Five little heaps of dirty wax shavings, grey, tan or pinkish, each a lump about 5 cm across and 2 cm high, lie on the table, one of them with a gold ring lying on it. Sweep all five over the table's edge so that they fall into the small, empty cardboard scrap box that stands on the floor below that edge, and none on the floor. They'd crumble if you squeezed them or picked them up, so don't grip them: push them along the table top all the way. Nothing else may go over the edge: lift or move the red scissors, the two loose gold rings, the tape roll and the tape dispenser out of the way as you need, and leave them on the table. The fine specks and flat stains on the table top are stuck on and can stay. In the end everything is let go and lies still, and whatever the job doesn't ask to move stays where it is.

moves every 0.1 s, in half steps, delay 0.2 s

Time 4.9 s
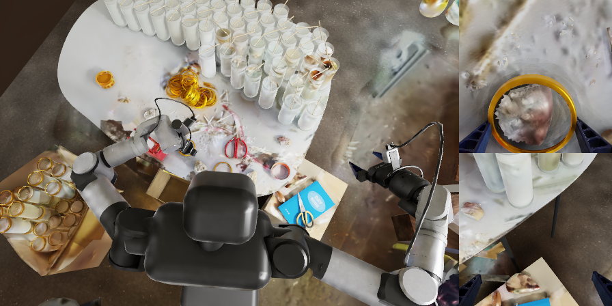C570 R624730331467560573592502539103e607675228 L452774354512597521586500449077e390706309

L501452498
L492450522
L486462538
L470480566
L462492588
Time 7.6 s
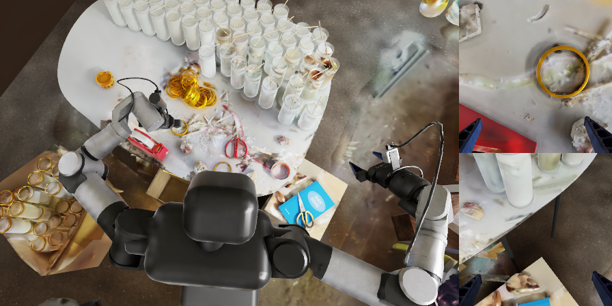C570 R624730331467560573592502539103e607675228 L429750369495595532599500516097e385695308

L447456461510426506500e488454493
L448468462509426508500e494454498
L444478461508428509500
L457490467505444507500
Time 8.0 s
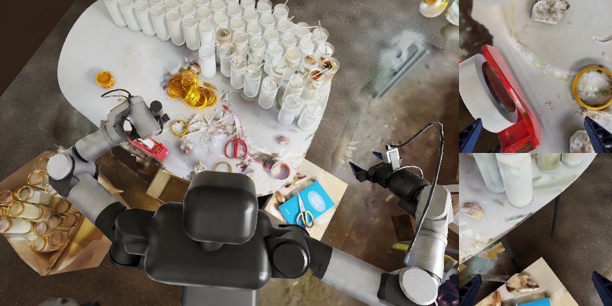C570 R624730331467560573592502539103e607675228 L419742361477592531579499561097e383689306

L465494476502458507500
L482496487502478504500
L491496498
hold
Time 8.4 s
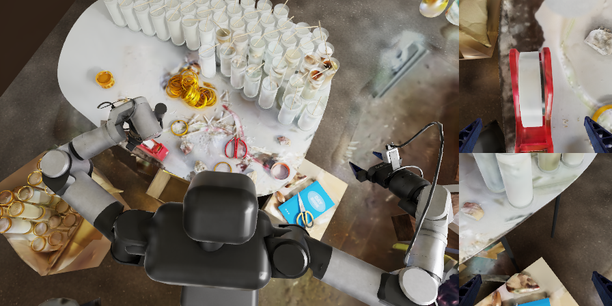C570 R624730331467560573592502539103e607675228 L411740355462590522550500587097e383682306

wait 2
L486512507
L473524514
L475546508
L486560504e495500496
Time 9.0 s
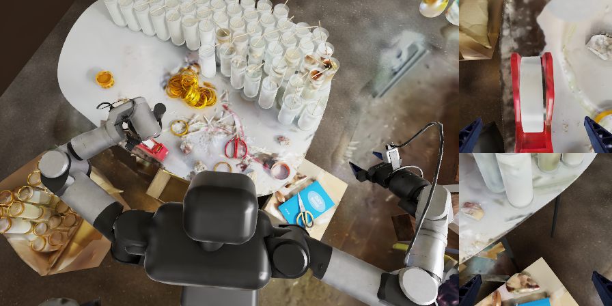C570 R624730331467560573592502539103e607675228 L409743356462590523550499587097e382682305

L496568499e500502500
L494562498
L500562497
L501564496
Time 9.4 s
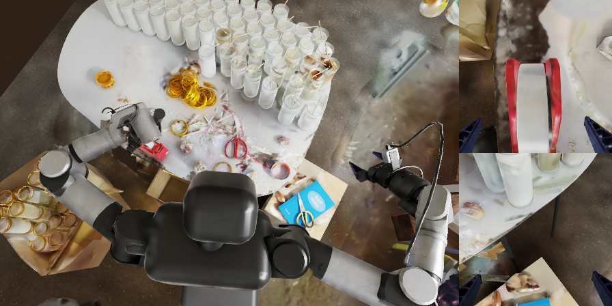C570 R624730331467560573592502539103e607675228 L407755357462590523549499587097e381684304

L500550497
L500538497
L500520500497500500460
L500510500497500500460
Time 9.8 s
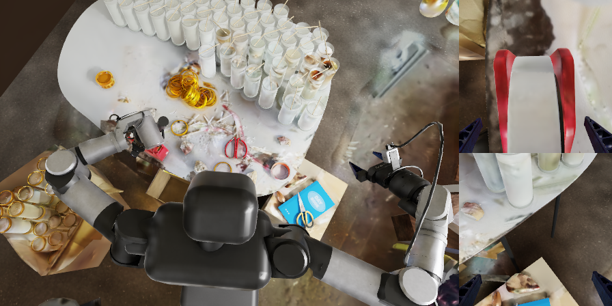C570 R624730331467560573592502539103e607675228 L407765357462590523550499587097e381687304

L500504500500500500460e503488503
L501504498500500500474e502486501
L498502499500500500486
L498502499500500500486
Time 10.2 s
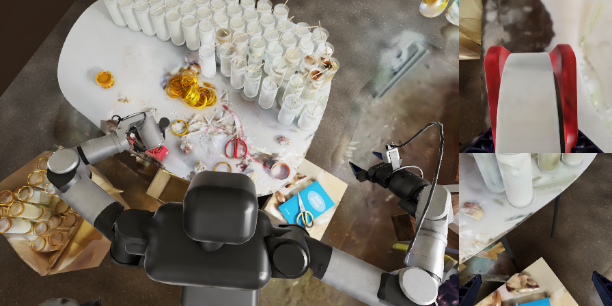C570 R624730331467560573592502539103e607675228 L407767357462590522550500587055e382688305

L498500499500500500486
hold
L497480500
L496458502
L474458528502508501490
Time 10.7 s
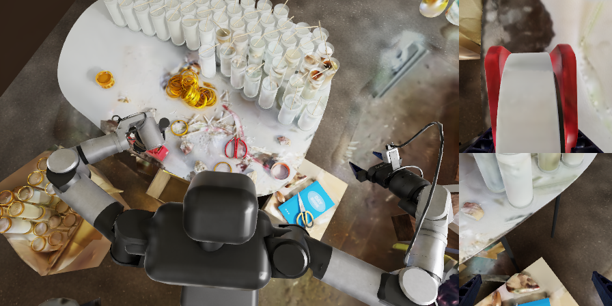C570 R624730331467560573592502539103e607675228 L407767357462590522550500587055e381686305

L459472552503516500490
L435486565503520500490
L427490574503524500490
L417492580503522500490
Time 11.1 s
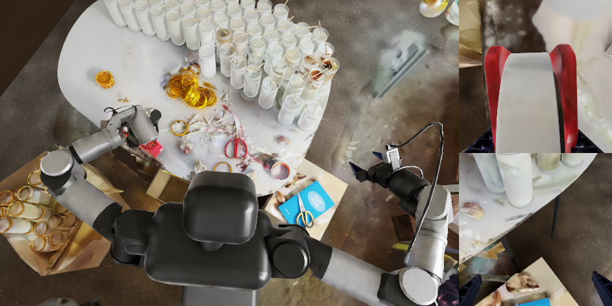C570 R624730331467560573592502539103e607675228 L400762364465590525560501580055e380683302

L420492579503522500490
L419490578503522500490
L420490579503522500490
L422492581504522498490e515530520
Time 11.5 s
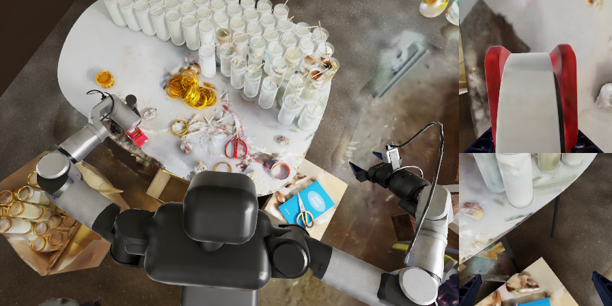C570 R624730331467560573592502539103e607675228 L383762379471590531575502566055e379684302

L422492581504522498490e525534529
L436502564504516498490
L450510550504510498490
L477518530
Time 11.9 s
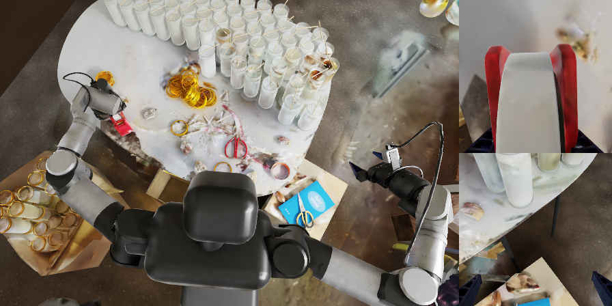C570 R624730331467560573592502539103e607675228 L368763393476590536586502552055e383689306

L493522515
L500514506501500498531
L502504504500500500531
L503500503500500500522
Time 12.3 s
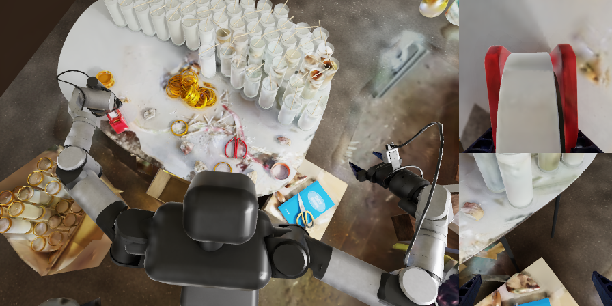C570 R624730331467560573592502539103e607675228 L365767397478590537587501550062e386692309

L503500503501500498505
hold
hold
hold
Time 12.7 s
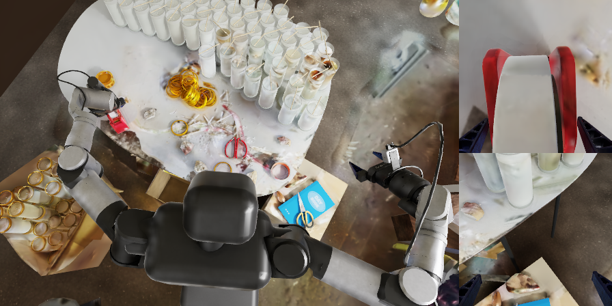C570 R624730331467560573592502539103e607675228 L365767397478590538587500550084e386692309

hold
L502474501
L500450500
L500424503
L502412501
L506410505
L510414506502504501500
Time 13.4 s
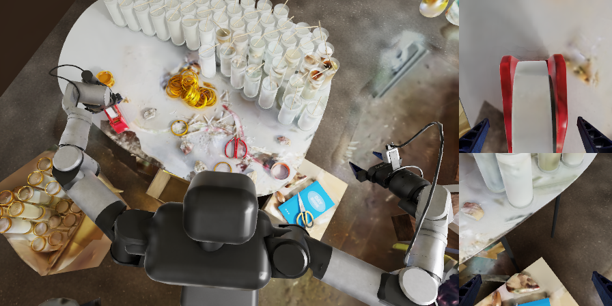C570 R624730331467560573592502539103e607675228 L365756397478590537586500550084e385688309

L538444514502514501490
L563468522502522501490
L596494531502534501478
L614504538503540500483
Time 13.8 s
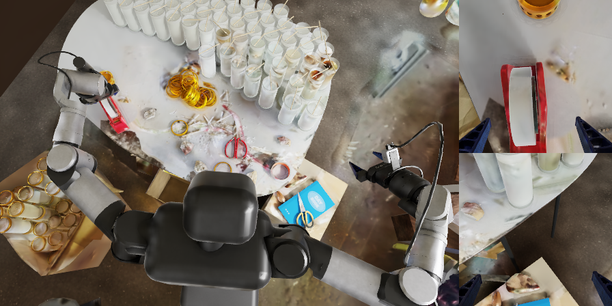C570 R624730331467560573592502539103e607675228 L372741400481590540590501543076e387682310

L614534538503540500477
L604558535503536500484e526546522
L586586525500530500482e527558520
L576596522501526498489
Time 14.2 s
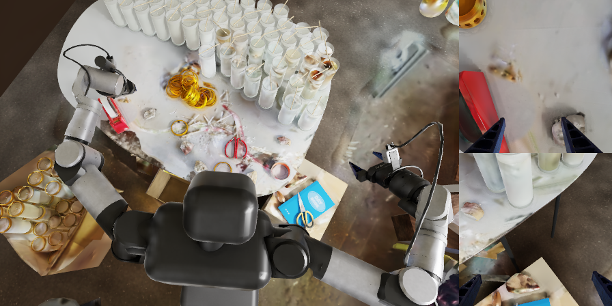C570 R624730331467560573592502539103e607675228 L391745407491589545598500519051e390685313

L550596516500518500490
L535594508499512502494
L514580499
L503570490
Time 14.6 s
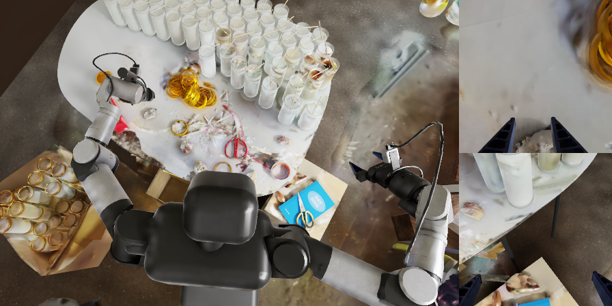C570 R624730331467560573592502539103e607675228 L406764411500588547600500502034e396695316

L496542471
L500520453
L499504452
L503506453
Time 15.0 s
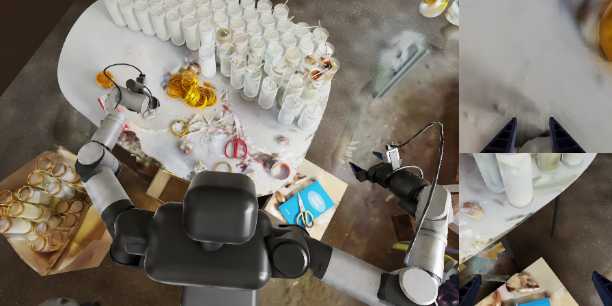C570 R624730331467560573592502539103e607675228 L407775406499588547600500501032e394700314

L502504473e477508478
L502504491e494510492
L504502498
hold
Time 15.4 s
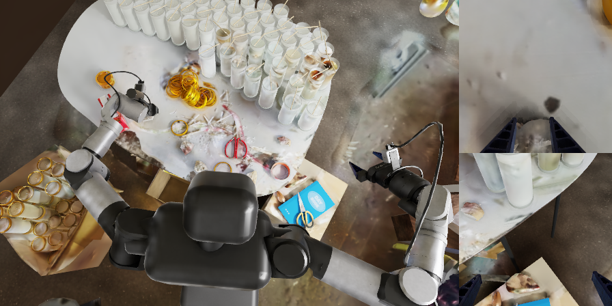C570 R624730331467560573592502539103e607675228 L407775401499588547600500501032e388700309

hold
hold
hold
L499502476494500500500
L500502453487500500500
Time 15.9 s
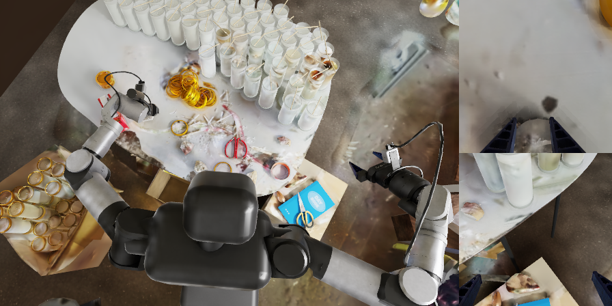C570 R624730331467560573592502539103e607675228 L407775401500588547600500500032e387700308

L498500431482500500500
L500498416480500499500
L499496411479502500500
L501496409479502500500
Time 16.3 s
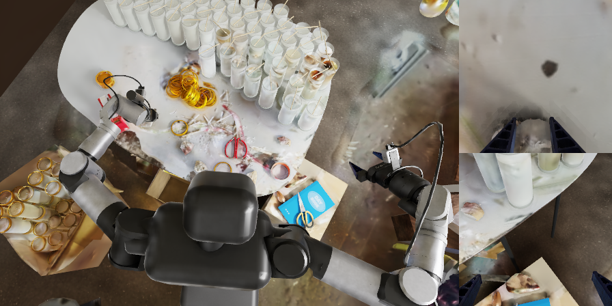C570 R624730331467560573592502539103e607675228 L407776389500593538600500501032e384698306

L502496413479500500500
L500498413479500500500e481496476
L502498423480500499500e482500477
L502498429483500499500
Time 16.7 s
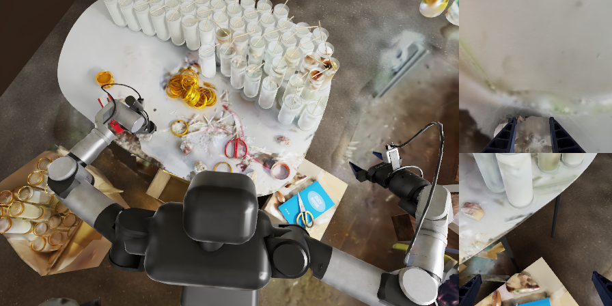C570 R624730331467560573592502539103e607675228 L407775371500597522600500500032e379695301

L501496440487500500500
L499498445487502500500
L500500453487502500500
L498500459489500501500
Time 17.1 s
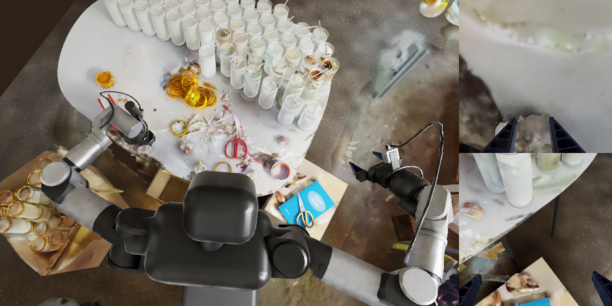C570 R624730331467560573592502539103e607675228 L407775355500600509600500500032e376693297

L498498465492500501500
L499498467492500501500
L499500467494500500500
L499500467494500500500
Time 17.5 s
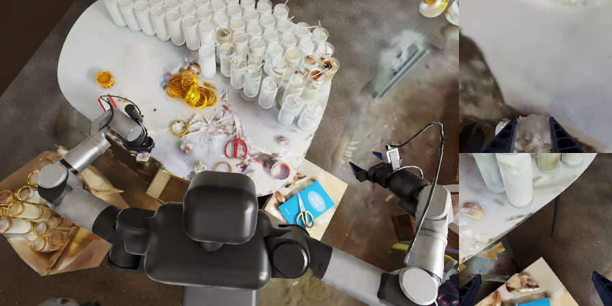C570 R624730331467560573592502539103e607675228 L407775348500600502600500500032e374692295

L500500469
L500498469
L501498467500500500504
L501498467
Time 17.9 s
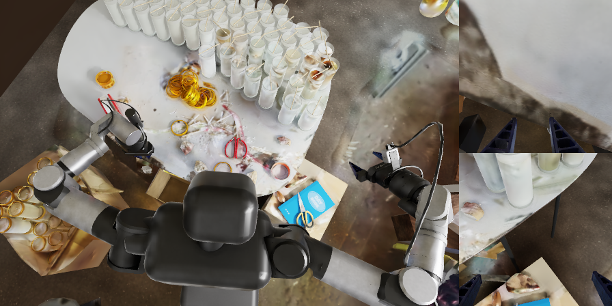C570 R624730331467560573592502539103e607675228 L407775341500600500600500500032e373690292

L500500469501500498516
L500500469501500498514e488492477
L501498480500500500508e493502486
L500498494
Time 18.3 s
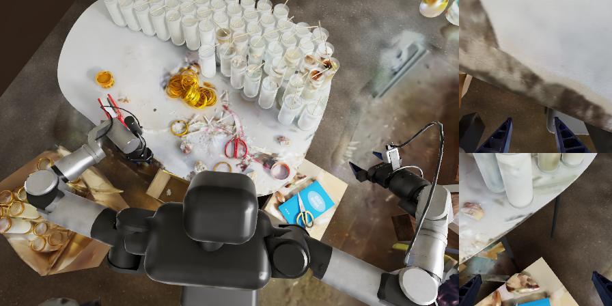C570 R624730331467560573592502539103e607675228 L407775335500600500600500501044e371687288

hold
hold
hold
L513478506499490502500
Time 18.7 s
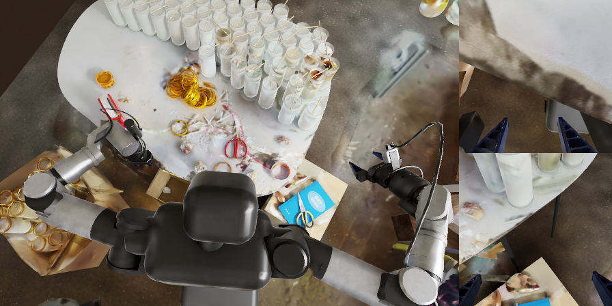C570 R624730331467560573592502539103e607675228 L407775334500600500600500501048e370688288

L527458512497480500500
L558446528497460497500
L577444533497440497500
L593464539495434496494
L593484539495432496494
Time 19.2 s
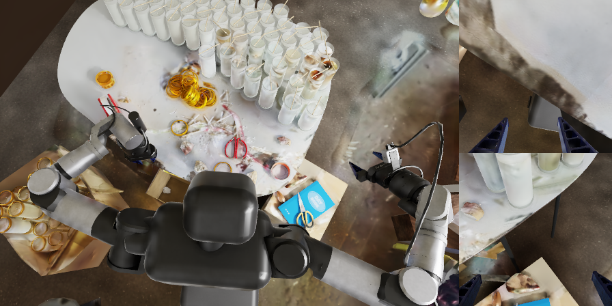C570 R624730331467560573592502539103e607675228 L417765337501600497595500531048e374690294

L593498536495430496493
L591500538495430496500
L591500535495430493495
L590500536497430495500
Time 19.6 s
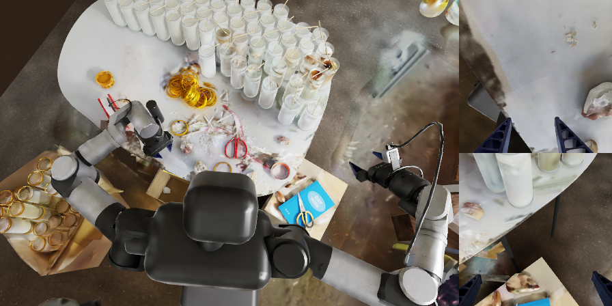C570 R624730331467560573592502539103e607675228 L437764345506600495565500576041e384697306

L591502538498430493495e547504537
L593502536498432493500e547502534
L582510533500438494495
L579520530500442494500
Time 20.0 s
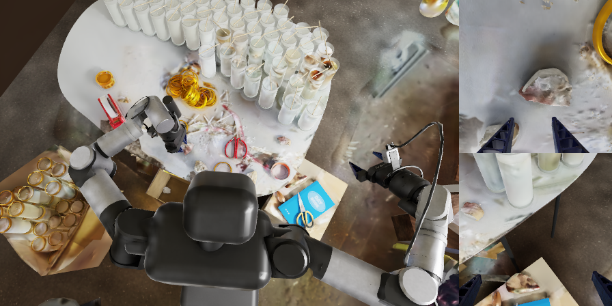C570 R624730331467560573592502539103e607675228 L456764352512599498517500599035e394700314

L547542516500464497500
L520558507501488498500
L484548497
L464528493
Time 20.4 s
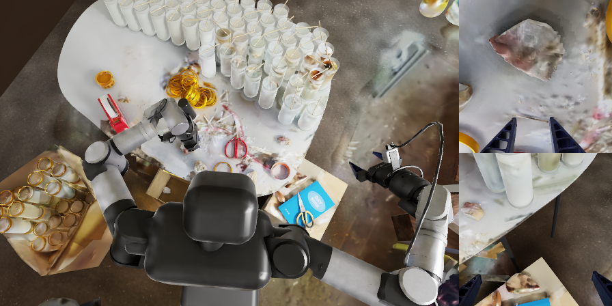C570 R624730331467560573592502539103e607675228 L467772357515599502489499599033e399704316

L451512496
L457504495
L477500496
L494500498
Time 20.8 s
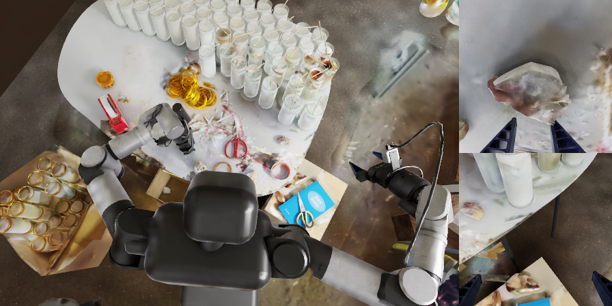C570 R624730331467560573592502539103e607675228 L458775356515599502489500599033e396706313

hold
hold
hold
hold
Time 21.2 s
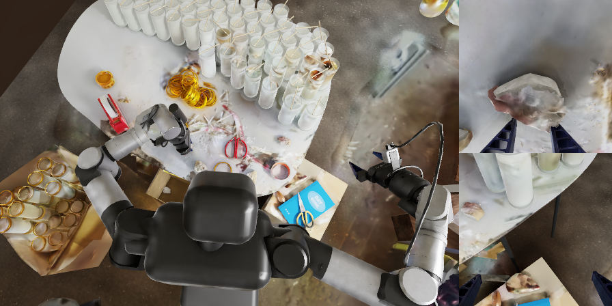C570 R624730331467560573592502539103e607675228 L457776355515599502489500599033e393705312

hold
L477496496499484502500
L454494493499468504500
L429496488498458509500
L417500480498456509500
L413502473498462509500
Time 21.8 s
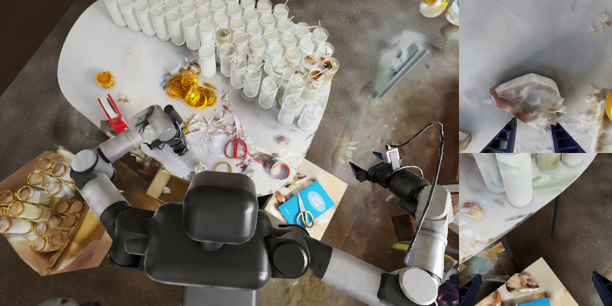C570 R624730331467560573592502539103e607675228 L449775354512599504469500595033e388703308

L421502467496470507500
L432500466496478507500
L442500467495484506500e470490464
L452500470496488505500e477494468
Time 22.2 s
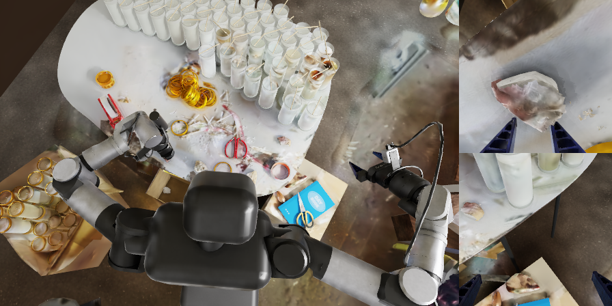C570 R624730331467560573592502539103e607675228 L434775349506600504449500586033e380699301

L456502471496490505500
L464502475496494505500
L468500479
L473500480499498502500
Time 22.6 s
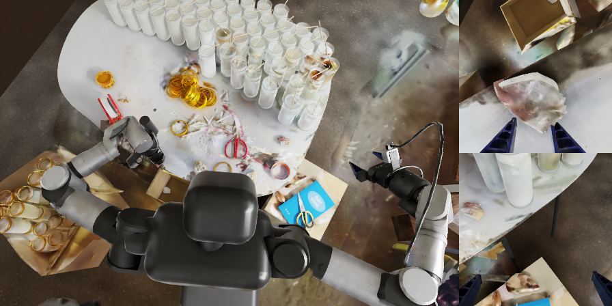C570 R624730331467560573592502539103e607675228 L423775342501600501441500581033e374696294

L473500480
L476502479
L473502480499500502500
L473500480
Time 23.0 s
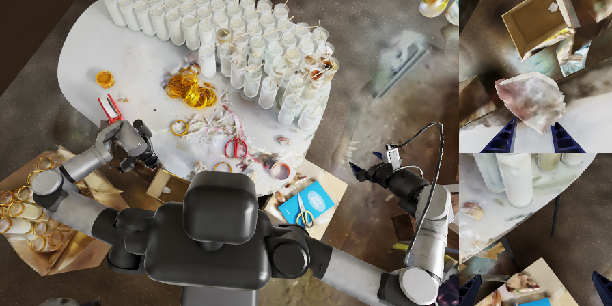C570 R624730331467560573592502539103e607675228 L417775338501600501441500581033e371692289

L473500480
L473500480500498500517
L474502478499500502517
L485500487499500502510
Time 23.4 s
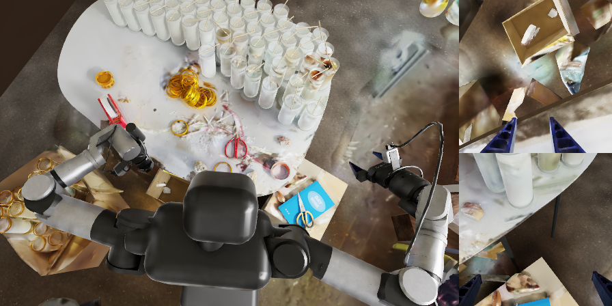C570 R624730331467560573592502539103e607675228 L412775334501600500440500580039e369687285

L495500496
hold
hold
hold
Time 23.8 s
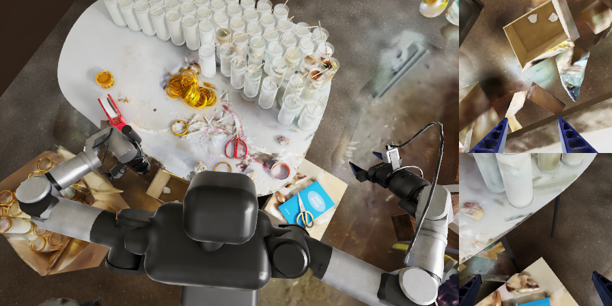C570 R624730331467560573592502539103e607675228 L410775332500600499441500580048e368684283

L513482500501502498500
L527462499501504498500
L555444499504512498510
L582438499504516495510
L608458499505520494514
